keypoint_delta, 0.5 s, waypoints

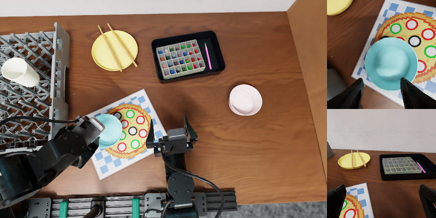R 23 531 109, -14 12 98, 99 -1 14, 91. L -207 563 76, 20 83 53, 76 22 -62, 45. Camera 699, 2 96 27, 100 -2 0

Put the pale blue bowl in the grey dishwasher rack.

R500500500500500500500500500 L544530469490503498506498501
